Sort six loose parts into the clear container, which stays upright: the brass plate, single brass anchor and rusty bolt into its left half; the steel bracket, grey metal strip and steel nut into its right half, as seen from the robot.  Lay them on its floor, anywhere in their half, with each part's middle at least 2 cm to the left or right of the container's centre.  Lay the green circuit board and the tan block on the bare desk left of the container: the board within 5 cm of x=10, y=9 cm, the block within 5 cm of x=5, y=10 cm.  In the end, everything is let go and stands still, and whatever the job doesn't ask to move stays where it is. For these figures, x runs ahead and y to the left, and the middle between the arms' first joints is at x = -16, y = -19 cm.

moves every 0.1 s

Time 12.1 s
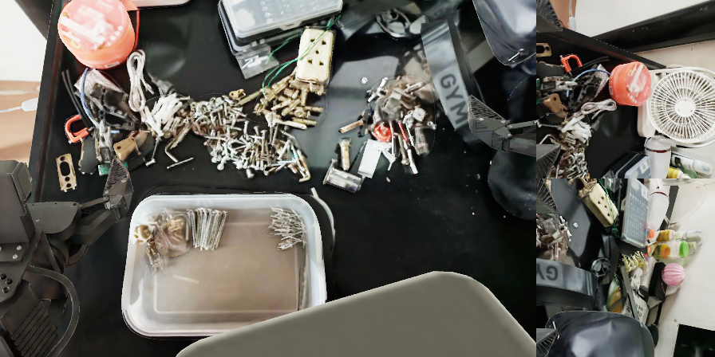C576 R574664325464558573590501544108e592652203 L439666299497559581600498505109e438654178

L498502500497499500460
L497505500495499499460
L493505504492498499460e484507537
L490509503488497499460
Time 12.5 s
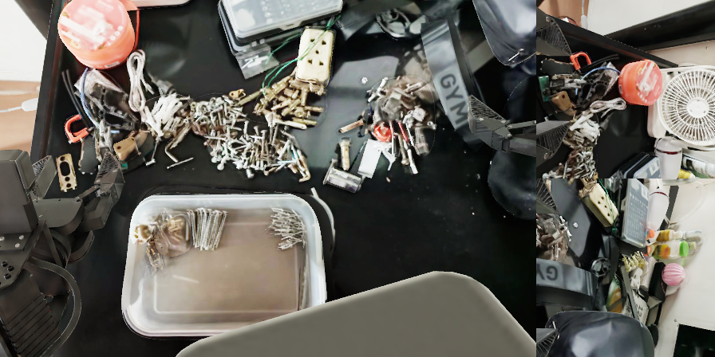C576 R574664325464558573590501544108e592652203 L440669298498565576600497505071e439657184

L483511503485496499460e451493544
L481512503483496498467e437481538
L481514503481496498480e429471532
L481517501479496498492e433464529
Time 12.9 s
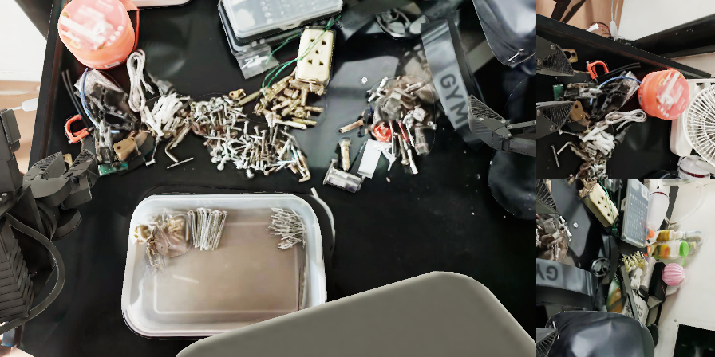C576 R574664325464558573590501544108e592652203 L435674299497580559599495511029e417650197

L485516501483497500500
L490513502486498499500
L491513502486498498500e467469523
L489512503486497499500e468467524
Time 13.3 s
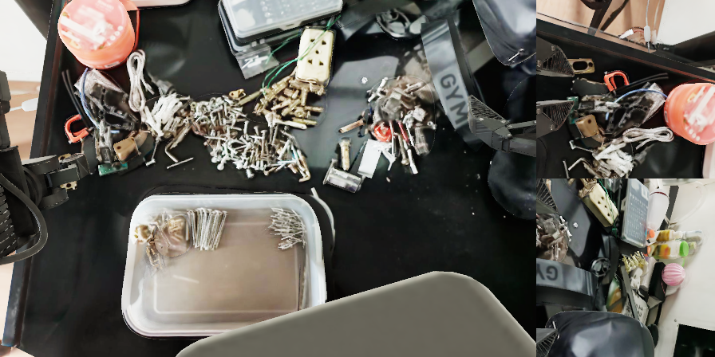C576 R574664325464558573590501544108e592652203 L431679299498592540599495516028e402638207

L488512501486497500500
L490512502486497499500
L490511503486497499500e483471529
L488511503486497500500e485470529
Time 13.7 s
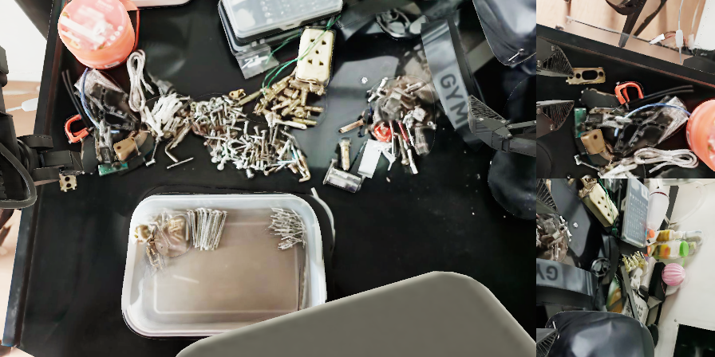C576 R574664325464558573590501544108e592652203 L427685299499598520598497521028e395628217

L489510502487498500500
L490509502488498499500
L492507503490498499500
L493506503492498500500e498485519
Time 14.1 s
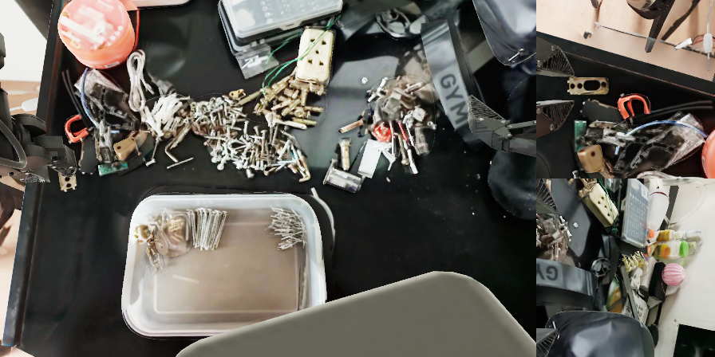C576 R574664325464558573590501544108e592652203 L424689299501600503597499524028e393622227

L496504502495499500500
L496501502
hold
Le498493503
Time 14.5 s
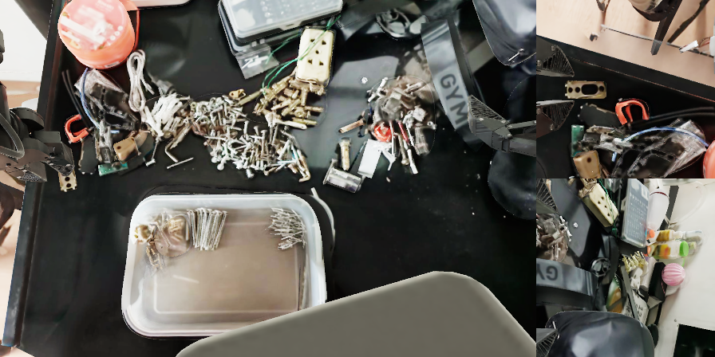C576 R574664325464558573590501544108e592652203 L423689300500600500597500525028e393620229

Le498493503
hold
hold
hold
L501509500
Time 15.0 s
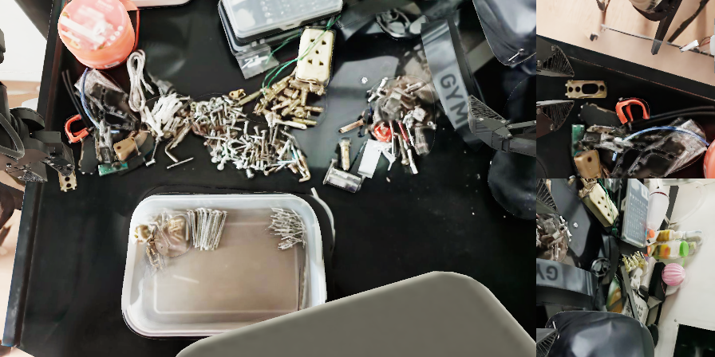C576 R574664325464558573590501544108e592652203 L423689300501600500597499525028e392618230

L501517500
L502519498
L501513498499499500500e498493504
L501511498e496489505
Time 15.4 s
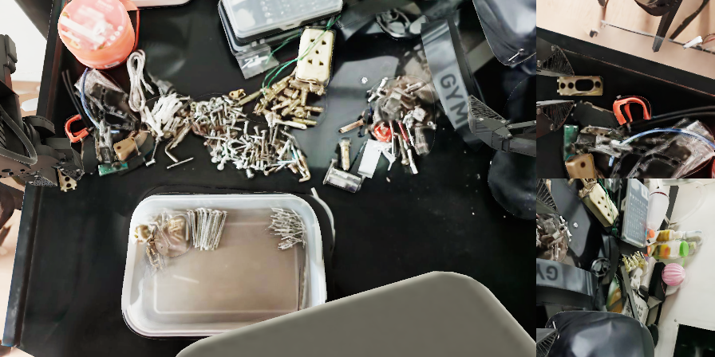C576 R574664325464558573590501544108e592652203 L424696300501600500597499526028e393619230

L497508500
L499508500
L500508500
L501508499
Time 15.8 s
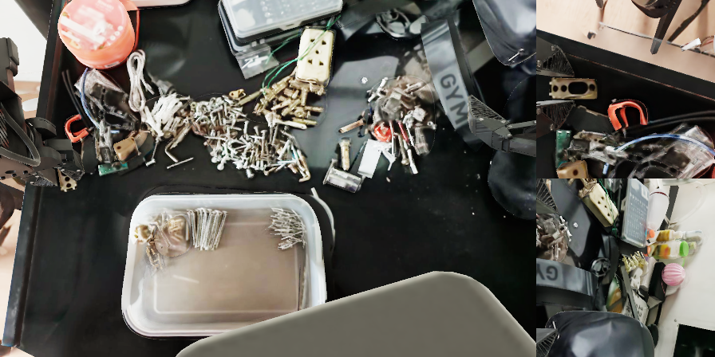C576 R574664325464558573590501544108e592652203 L423699300500600501597500526028e392617231

L501507498e499494504
L501506498e498492504
L498504500
L499502500
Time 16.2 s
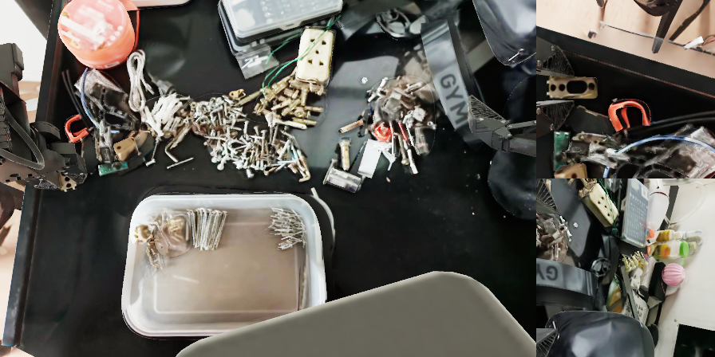C576 R574664325464558573590501544108e592652203 L424701300500600500597500526028e392616232

hold
hold
hold
L500501500499500500472
L500501500499500500472
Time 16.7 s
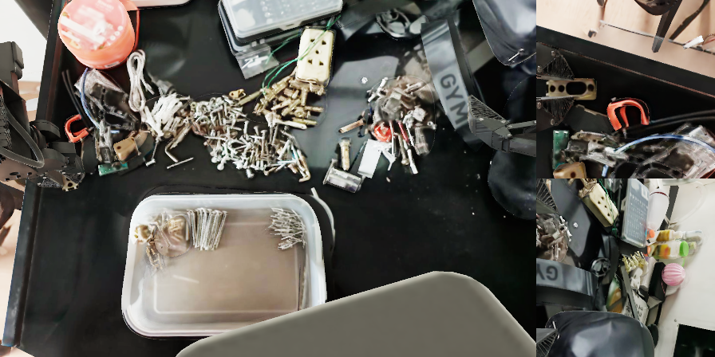C576 R574664325464558573590501544108e592652203 L424701300501600500597499526020e392616232

L499501499500500500481
L499501499500500500481
L499502498500500500481
L500502499
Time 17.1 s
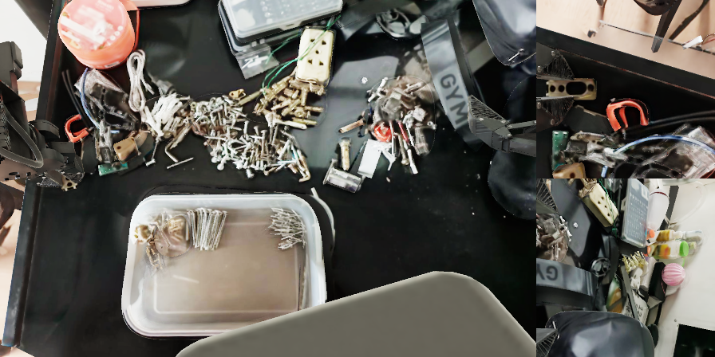C576 R574664325464558573590501544108e592652203 L424701300501600500597499526020e392616232

L500501499
L500501498
L500502498
L500502499
hold
L500501499
L500501498
L500502498
L500502499
L500492499
L500483498
L505467495500502500490
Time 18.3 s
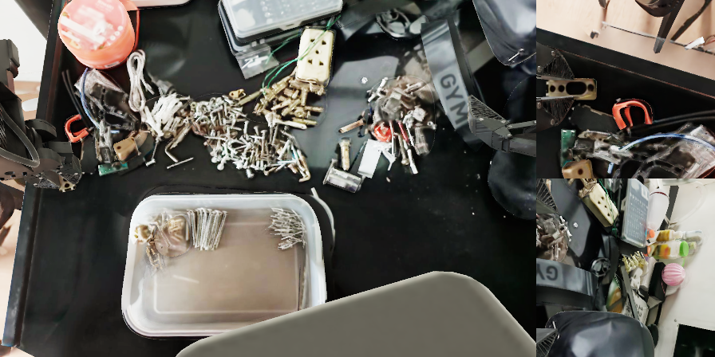C576 R574664325464558573590501544108e592652203 L424696298501600499597500526020e391614231

L510457491
L526466477501504500490
L538479462501505501490e488484482
L547492451500506500490e490488482
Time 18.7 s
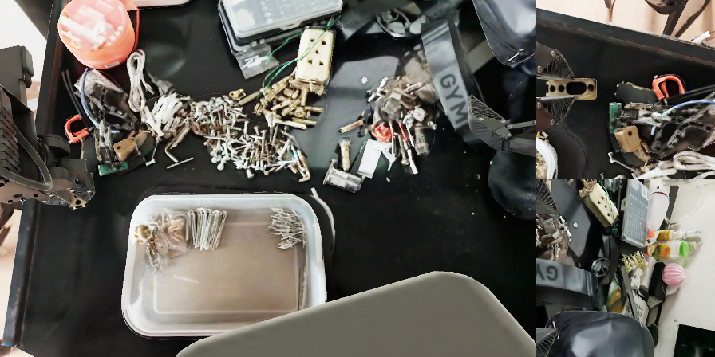C576 R574664325464558573590501544108e592652203 L435685288500600500598500521020e387609225

L547497450500507500490
L548500448500507499490
L548501447499507499490
L545507449499506500490
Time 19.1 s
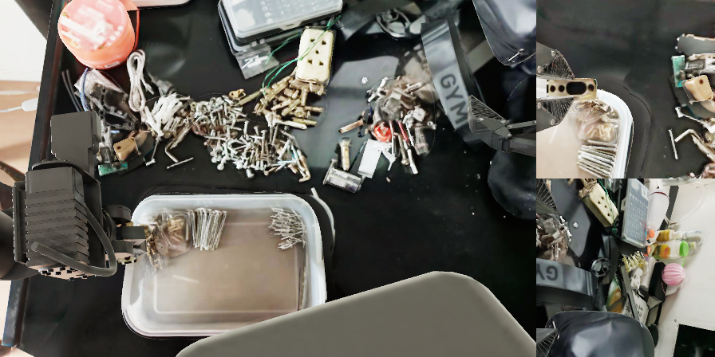C576 R574664325464558573590501544108e592652203 L452684271500600501599500514020e386609221

L545513452499505499490
L532523464498504499490e507515505
L519531477498503499490e506511506
L506528490
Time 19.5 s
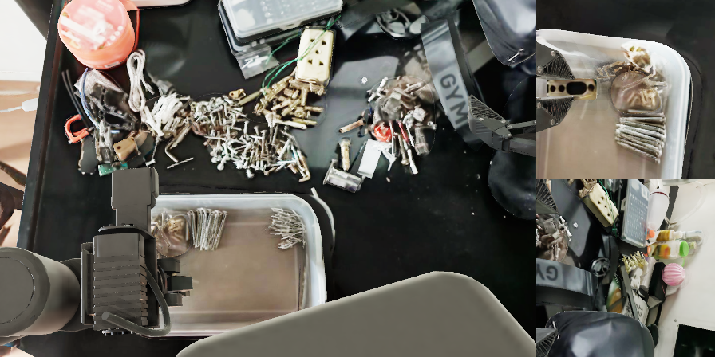C576 R574664325464558573590501544108e592652203 L465694257501600500600499509020e389616222

L502523495
L500515497
L501509497
L501504498
